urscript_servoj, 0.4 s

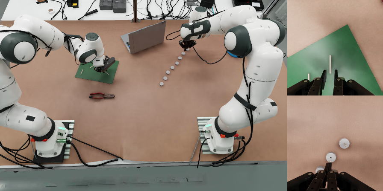R joints 12 31 2 -110 1 140 13, 612 -387 65, -1 0 -100, -1 -100 0, 3. L joints -13 25 -17 -129 20 153 84, 452 234 28, 0 0 -100, -75 67 0, 22. Camera -222 -25 1076, 40 -3 -91, -3 -100 2
servoj([0.2020, 0.5343, 0.0283, -1.9145, 0.0131, 2.4511, 0.2354]) # right
rq_move(245) # right
servoj([-0.2337, 0.4449, -0.2892, -2.2555, 0.3410, 2.6759, 1.4630]) # left
rq_move(193) # left

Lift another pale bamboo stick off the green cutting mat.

servoj([0.1905, 0.5495, 0.0389, -1.9049, -0.0030, 2.4564, 0.2411]) # right
rq_move(255) # right
servoj([-0.2354, 0.4525, -0.2864, -2.2498, 0.3438, 2.6778, 1.4617]) # left
rq_move(195) # left
